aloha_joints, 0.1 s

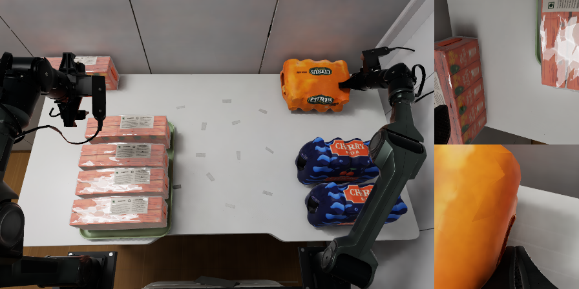R joints -25 150 -131 26 50 -51, 592 -489 62, 56 16 -81, 25 -97 -2, 0. L joints 0 92 -82 1 58 89, 401 310 260, 42 1 -91, -91 0 -42, 82. Camera 2 -2 862, 40 -3 -92, -1 -100 2
[0.007, 1.604, -1.432, 0.018, 1.021, 1.561, 0.82, -0.442, 2.620, -2.279, 0.455, 0.875, -0.890, 0.00]

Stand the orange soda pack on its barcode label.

[0.007, 1.604, -1.432, 0.018, 1.021, 1.561, 0.83, -0.402, 2.603, -2.249, 0.476, 0.894, -0.896, 0.00]
